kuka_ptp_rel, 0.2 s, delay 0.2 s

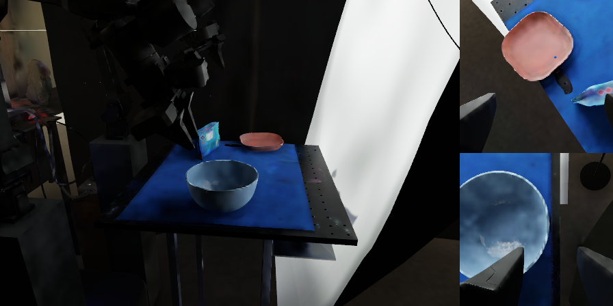R joints -6 92 83 -55 -12 -3, 386 -259 181, 46 15 -87, 2 -99 -16, 34. L joints -3 79 81 -57 4 32, 350 219 236, 57 -11 -82, -51 -82 -25, 71. Camera 511 -755 354, -11 92 -37, 99 11 0

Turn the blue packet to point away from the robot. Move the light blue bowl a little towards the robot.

R: PTP_REL {A1 -0.42, A2 2.18, A3 1.66, A4 -1.29, A5 -1.06, A6 -0.60}
R: GRIP(33.6)
L: PTP_REL {A1 -1.34, A2 5.61, A3 3.50, A4 -5.09, A5 1.77, A6 13.18}
L: GRIP(66.1)
